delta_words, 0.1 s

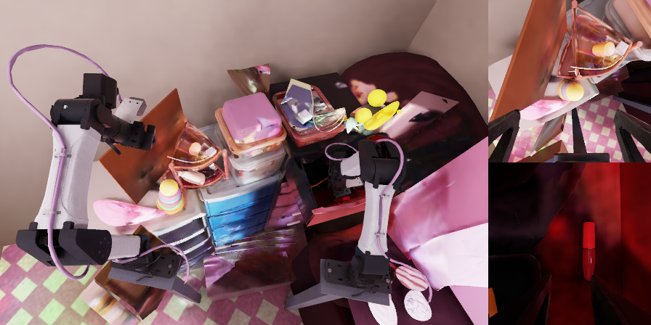R 452 1022 509, 36 92 13, 22 5 -97, 37. L -292 577 449, 7 89 46, 98 2 -20, 90. Camera 1092, 2 84 54, 100 -2 0

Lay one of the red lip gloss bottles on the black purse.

R right 6 down 14 near 15 tipnear 4 ccw 1 tipright 1 close 1 L right 0
